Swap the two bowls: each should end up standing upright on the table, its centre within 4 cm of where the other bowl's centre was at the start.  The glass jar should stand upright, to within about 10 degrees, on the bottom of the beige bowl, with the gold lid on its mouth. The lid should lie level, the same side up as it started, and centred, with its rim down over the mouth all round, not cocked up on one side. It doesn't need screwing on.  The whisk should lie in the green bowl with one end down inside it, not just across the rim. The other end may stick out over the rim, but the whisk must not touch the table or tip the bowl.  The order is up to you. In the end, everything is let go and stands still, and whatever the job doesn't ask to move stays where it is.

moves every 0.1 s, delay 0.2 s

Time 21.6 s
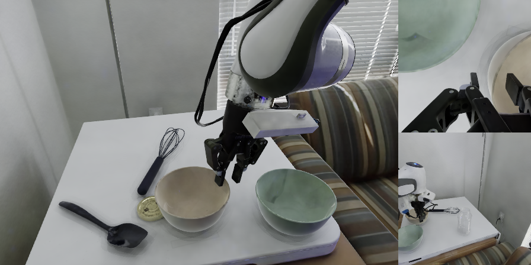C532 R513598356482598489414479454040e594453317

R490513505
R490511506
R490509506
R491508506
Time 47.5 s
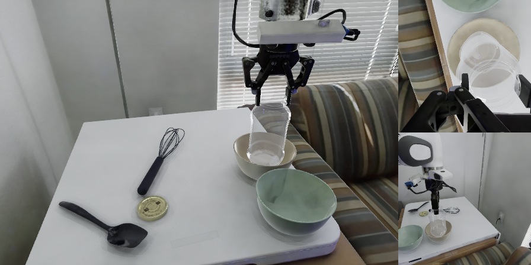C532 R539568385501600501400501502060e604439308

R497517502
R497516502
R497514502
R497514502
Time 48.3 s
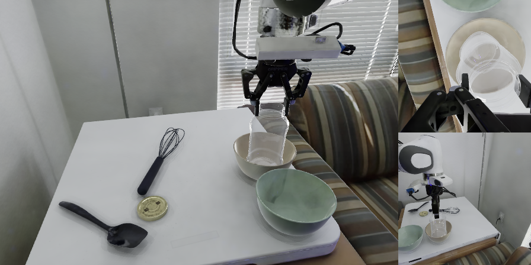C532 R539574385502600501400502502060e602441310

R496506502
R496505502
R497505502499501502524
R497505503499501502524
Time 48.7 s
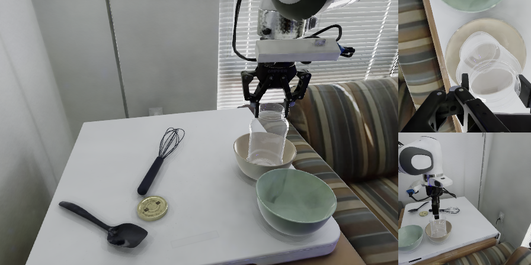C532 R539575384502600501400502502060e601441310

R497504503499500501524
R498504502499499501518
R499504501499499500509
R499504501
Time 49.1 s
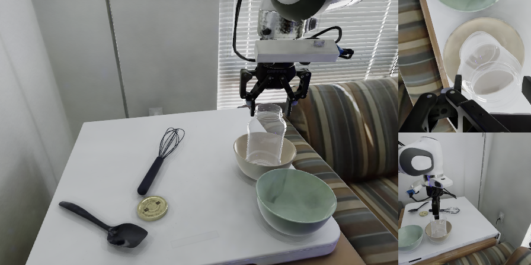C532 R539575385500600501400500503083e601442310

R500503500
hold
hold
hold
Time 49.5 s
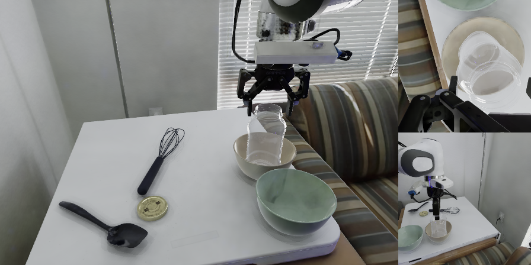C532 R538576385500600500400500502084e601442311

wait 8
R496476497
R491453495
R478452489
R469459483
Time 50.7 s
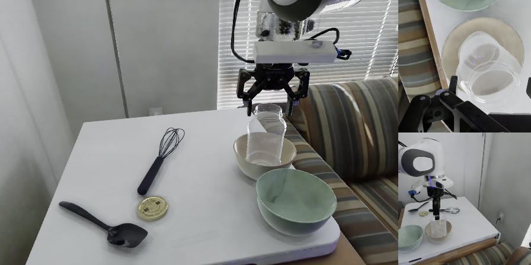C532 R537573385500600499400500502084e601442310

R462478479
R459495477
R459505479
R459509483501502498500
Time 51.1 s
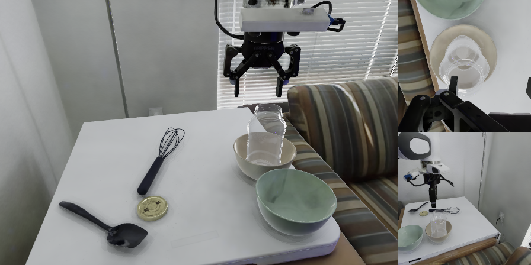C532 R527562379499600499400499500084e601439306

R458513486501502498500
R458515488502502498500
R458519488502503498500
R458522488502503498500
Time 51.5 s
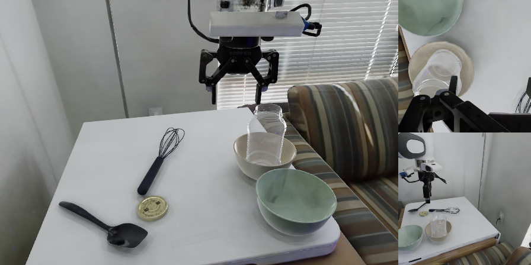C532 R515564372499600498400499500084e596442305

R459526489502502498500
R459528490502502498500
R461531491502502498500
R462533492502502498500
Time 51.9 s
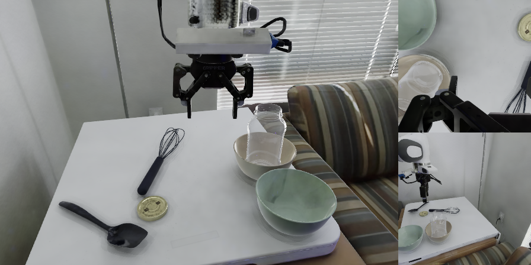C532 R503569366499600498400499500084e590448305

R463535492503502498500
R464536492503502499500
R464537492503502499500
R463537493503502499500
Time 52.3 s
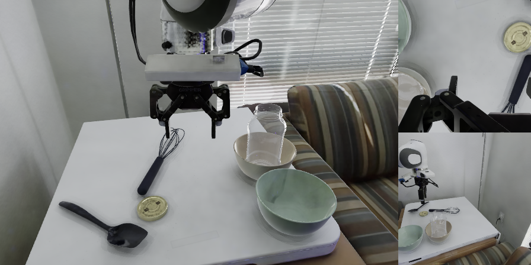C532 R493578361499600497400499500084e583457305

R464536495503502499500
R467532496503502499500
R472528497503502499500
R480520501503502499500
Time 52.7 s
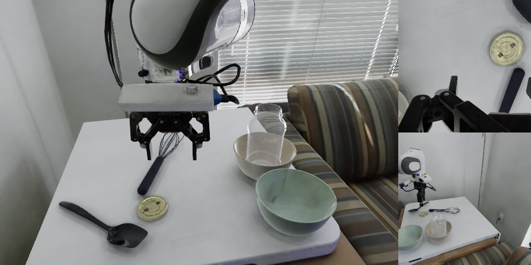C532 R484588356499600497400499500084e577466305

R484516501503502499500
R486514502503502499500
R487513501503502499500
R488512500503502499500
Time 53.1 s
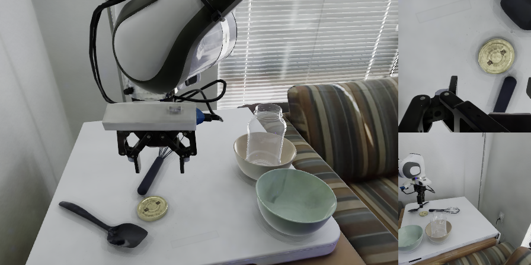C532 R479592355499600498400499501084e573472305

R489512500502502498500
R490512500502502498500
R490512501503502499500
R490512501503502499500
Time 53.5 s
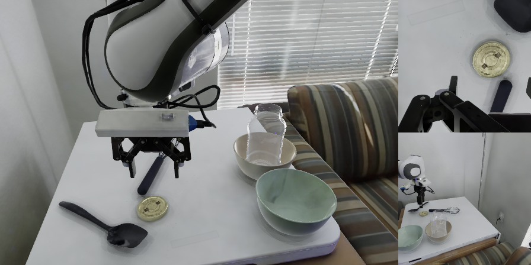C532 R476594354499600497400499501084e572476305

R493510501503502499500
R495508501503502499500
R497506502503502499500
R498504503503502499500
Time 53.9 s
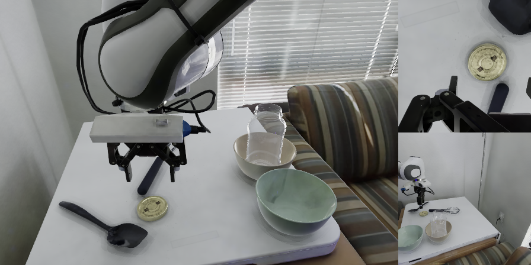C532 R475596353499600498400499501084e571478305

R498504503503502499500
R498504503503502499500
R499504503503501499500
R499503502
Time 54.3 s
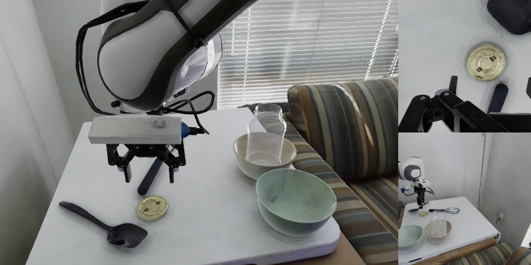C532 R474597354499600498400499502084e571479305

R499502502
R500501502
R500500502
R500499502
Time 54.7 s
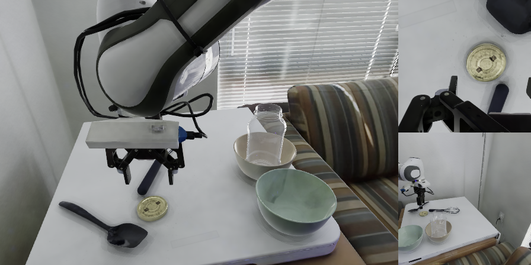C532 R474598354500600500400500502084e571480305

hold
hold
hold
hold
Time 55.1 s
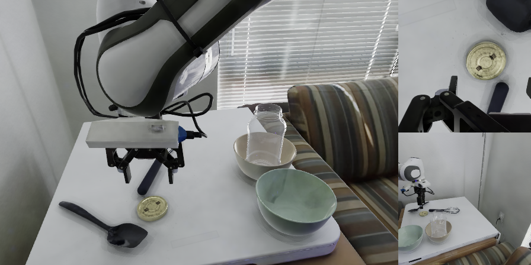C532 R474598354500600500400500502084e570481305

R500511499
R499522499
R498531499
R497533500
R495529501
R494523502
R494518502
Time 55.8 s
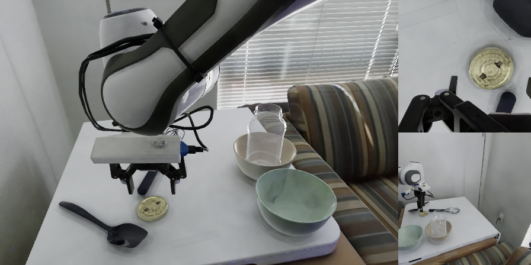C532 R475606353501600500400501502084e569485305

R494514502
R494512501
R495511501
R495508501
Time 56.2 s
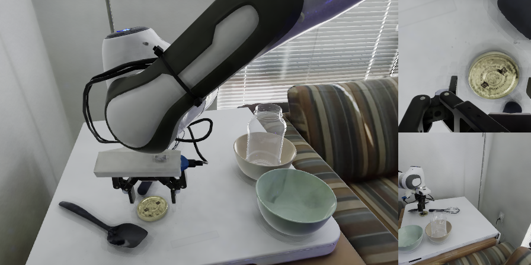C532 R474611353501600500400501502084e569490305

R496508501
R496508501
R496507501
R496506501
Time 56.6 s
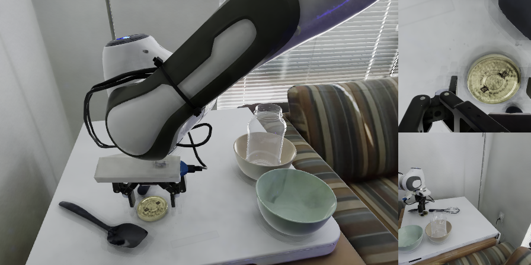C532 R474614353501600500400501502084e568492305

R496504501
R497502501
R497501501
R497501501
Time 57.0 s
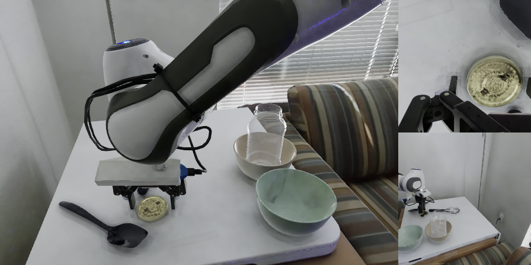C532 R474615353501600500400501502084e568493305

R498501501
hold
hold
R499500500499500500460
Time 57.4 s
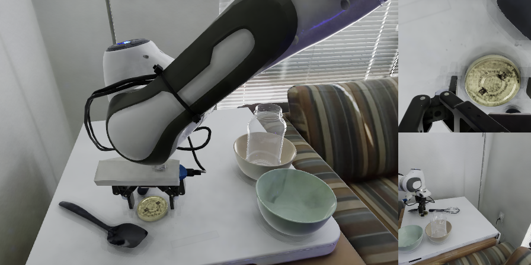C532 R473615354500600501400500502084e568494305

R500500500499500500460
R500500500499500500460
R501500499499500500460
R501500499499500500460
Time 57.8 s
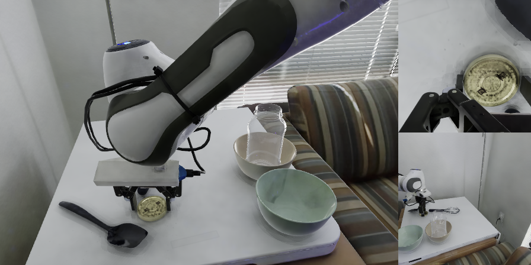C532 R473615354500600501400500502066e568494305

R501500499499500500460
R501500499499500499460
hold
hold
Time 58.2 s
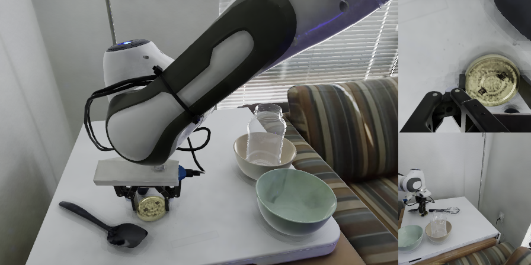C532 R473615354500600501400500502066e568494305

hold
hold
hold
hold
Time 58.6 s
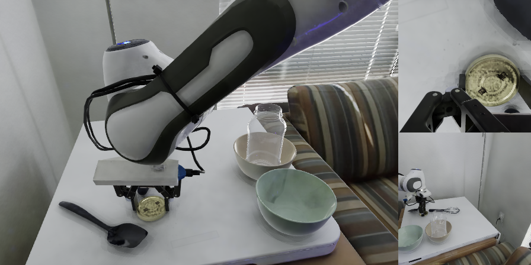C532 R473615354500600500400500502066e568495305

hold
hold
R509480504
R517460508
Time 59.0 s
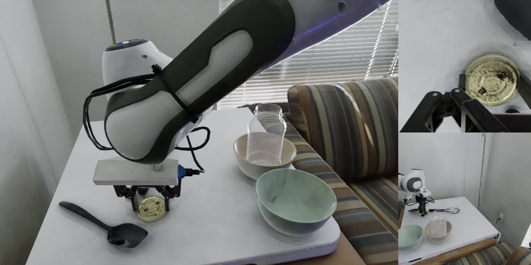C532 R473615354501600500400501502066e569493306

R533446515
R548437518
R560435518
R551452508
R553454506
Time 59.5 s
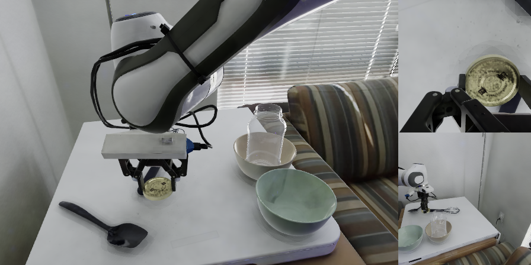C532 R480601362501600500400501503066e572482307

R555455505
R559451509
R563445512
R565442514
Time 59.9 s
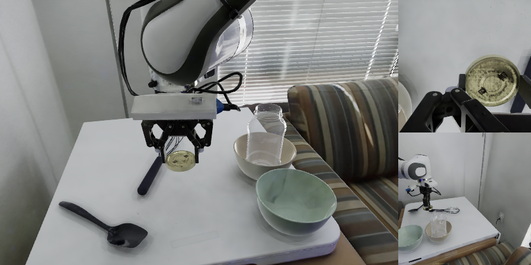C532 R493590368502600500400502503066e579466309

R566441513
R566442511
R566443509
R565444508
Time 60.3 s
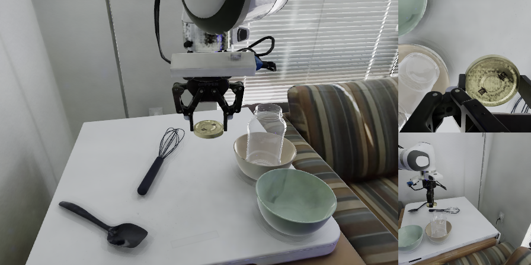C532 R508574377501600500400501503066e589452309

R565445507
R564445507
R557462505
R551479503
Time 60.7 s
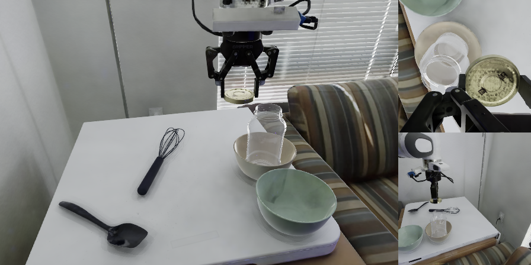C532 R525558385501600500400501503066e599442307

R536504496
R523519492
R512526490
R505520492
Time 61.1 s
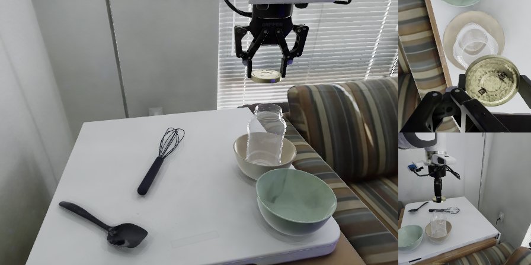C532 R537555388502600499400502503066e605437306

R502518495502499502490
R500515496502499502490
R500513496502499503490
R500512496502499502490
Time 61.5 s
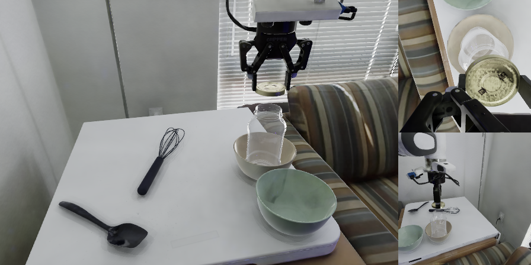C532 R538561387502600498400502503066e604438307

R500511496502499502490
R500511496502499502490
R500510496502499502490
R500510496502499502490
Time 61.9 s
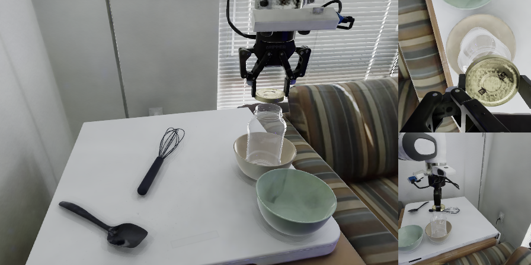C532 R538565387502600498400502504066e603439308

R500507495502498502490
R500504495502498502490
R500501495502499502490
R500500495502499503490
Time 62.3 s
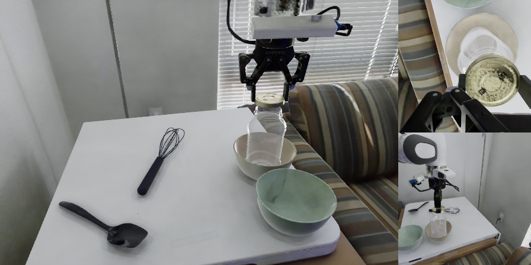C532 R538567387502600498400502503066e602440309

R500500495502499503490
R501499494
R502497495
R502495496
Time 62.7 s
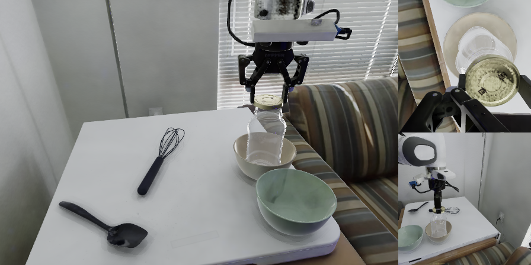C532 R537568387501600500400501503066e602440309

R502495498
R501497499
hold
hold
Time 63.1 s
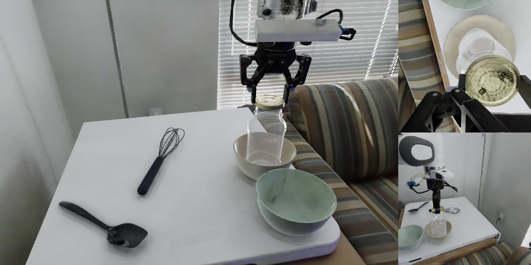C532 R538567386500600500400500502066e603439308

R500502501
R499502502
R499502502
R499501501
R499501501
R499501501
R499501501
R499501502
R499501502
R499501502
R499501502
R499501502
R499501502
R499501502
R499500502
hold
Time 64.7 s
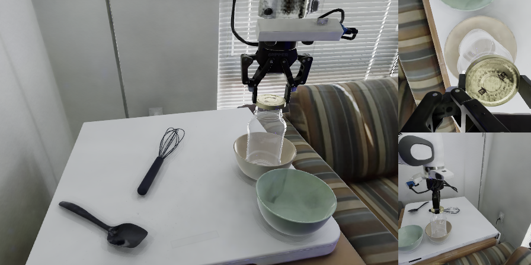C532 R538567386500600500400500502066e603439308

hold
hold
hold
hold
hold
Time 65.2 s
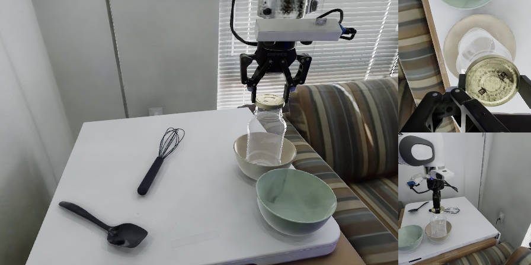C532 R538567386500600500400500502066e603439308

R500502499
R500505499
R500507499
R500508500
R499508500
R499508501
R499508501
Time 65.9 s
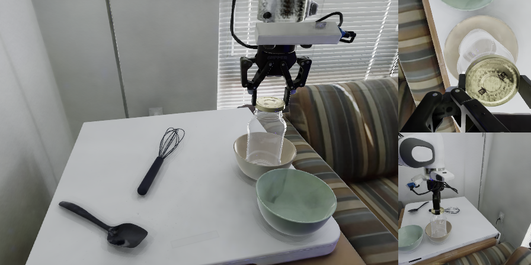C532 R538569386500600500400500502066e603440308

R499508501
R499506500
R499504500
R499504500
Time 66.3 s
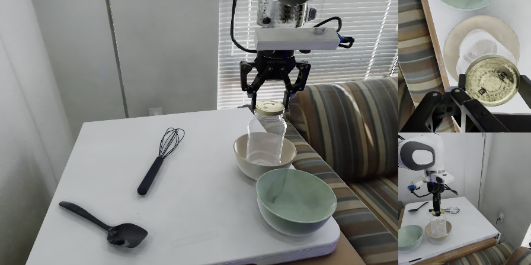C532 R538571386500600500400500502066e602441309

R499504500
R499504500
R499504500
R499504500
R499504500
R499504500500500500522
R499504500500500500522
R499504500500500500522
R500503500500500500516
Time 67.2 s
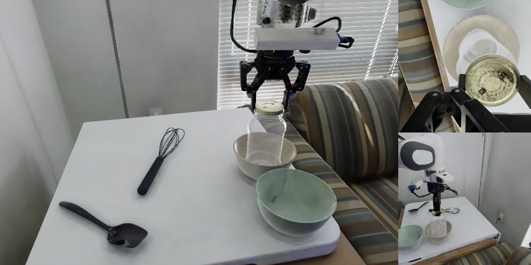C532 R538571386500600500400500502072e602441309

R500499500500500500506
R500495500
R500494500
R500495499
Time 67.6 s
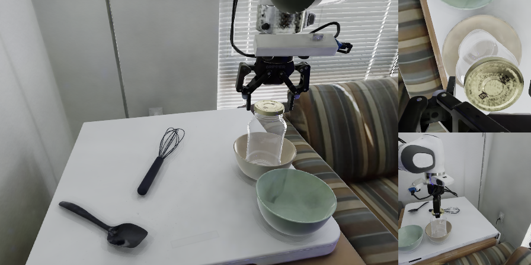C532 R538573386500600500400500502088e601442310

R501496498
R502497497
R502497497
R502498497
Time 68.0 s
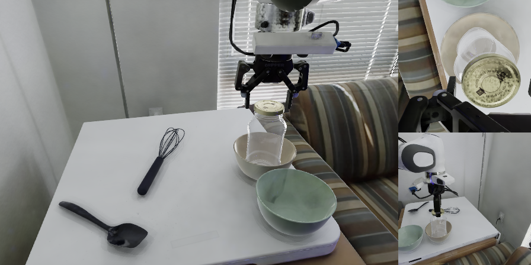C532 R537572387500600501400500502087e601441309

R505478494499497500500
R508459490499494501500
R515460482498488503500
R522468475498482504500
R528487468497479505500
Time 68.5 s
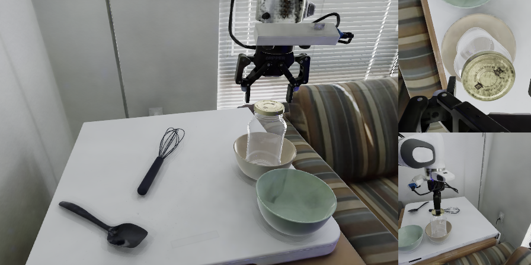C532 R537565386498600500400498497087e604438308

R530502464497477505500
R529513465498476506460
R528518467499476507460
R527523469499477507460
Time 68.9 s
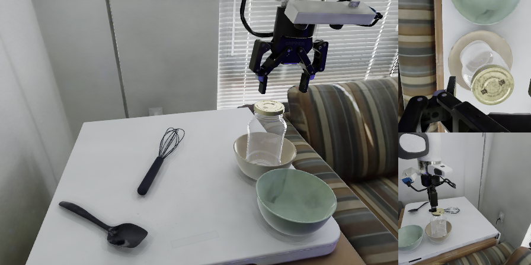C532 R544562378494600495403493475085e611433304

R526526471500477507465
R525528473500478507474
R523530474500479507484
R517521483501486505494
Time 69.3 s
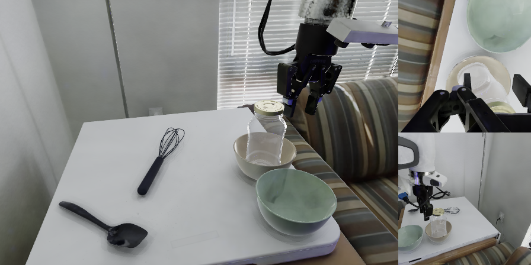C532 R551569369489599489413485453046e615431303

R515520486502487504500
R513519488502488504500
R512520488502488504500
R510516492502492503500
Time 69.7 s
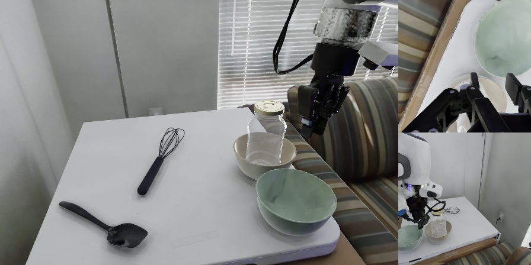C532 R556575363486598486422480440039e616431304

R507517497502495502500
R504517500502497501500
R503518501
R503518501502498501500
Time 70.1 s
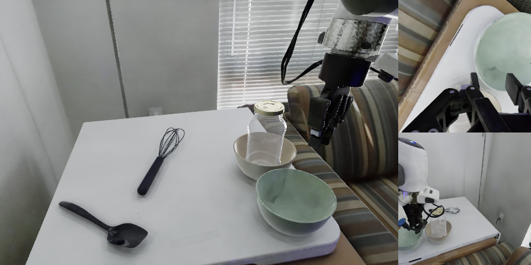C532 R558579360485598484427478435039e616431305

R503517501
R503517502
R503516502
R503514502502499500500
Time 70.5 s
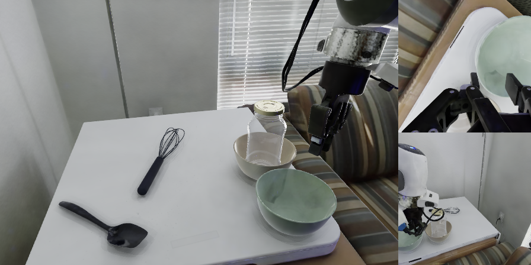C532 R559582359485597484429478433039e615432307

R502511503
R502509503
R501507504
R501506504
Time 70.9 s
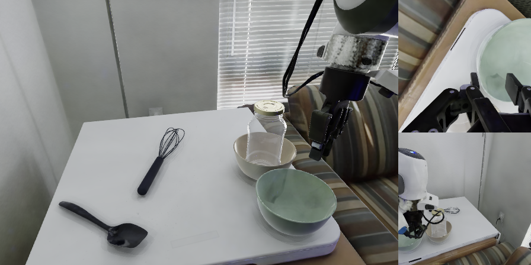C532 R559584359485597483430477433039e615433308

R501506504
R501506504
R501506503
R501504502
R501502501
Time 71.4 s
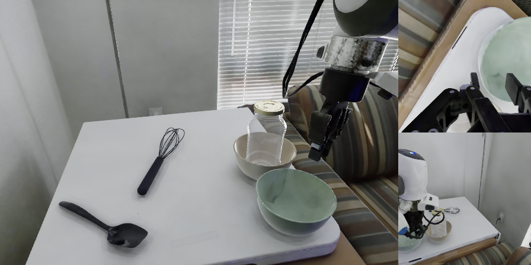C532 R559585360485598485430478432039e614434309

hold
hold
hold
R498512498
